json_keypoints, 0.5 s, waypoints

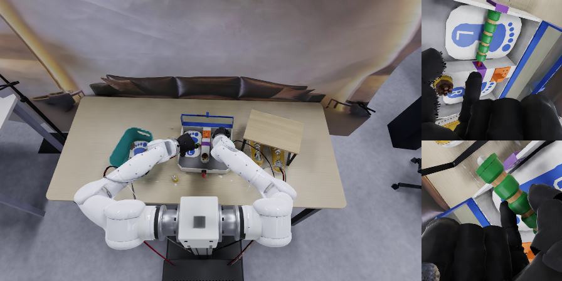R 502 -119 102, -2 -25 -97, -100 7 1, 21, tips -39 -132 194, -20 -155 193, -42 -128 96, -29 -131 86, -8 -124 84. L 444 82 136, 0 1 -100, 76 -65 0, 35, tips -20 130 202, -13 170 188, -28 134 93, -16 135 89, 2 128 78. Camera -147 -24 1279, 49 -2 -87, -2 -100 1
{"right": {"points": [504.9, -89.5, 217.9, 522.2, -120.7, 101.5, 481.8, -117.7, 101.8], "thumb": [-39.3, -132.1, 194.4], "index": [-19.8, -154.8, 192.6], "middle": [-42.1, -127.9, 96.2], "ring": [-28.7, -131.1, 86.1], "little": [-8.0, -123.9, 83.6]}, "left": {"points": [443.9, 80.9, 255.8, 465.0, 63.5, 135.8, 423.0, 99.7, 135.9], "thumb": [-20.5, 130.0, 201.6], "index": [-12.7, 169.9, 187.8], "middle": [-28.3, 133.9, 93.0], "ring": [-16.0, 135.4, 89.3], "little": [2.2, 127.9, 77.9]}}

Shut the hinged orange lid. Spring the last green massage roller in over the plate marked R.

{"right": {"points": [515.0, -88.2, 203.7, 522.3, -120.7, 88.0, 502.4, -119.4, 88.1], "thumb": [-39.3, -132.4, 194.3], "little": [-8.1, -124.0, 83.5]}, "left": {"points": [443.8, 80.8, 255.7, 465.7, 62.8, 135.6, 422.1, 100.3, 135.8], "thumb": [-19.9, 130.4, 201.5], "index": [-12.6, 169.6, 187.6]}}
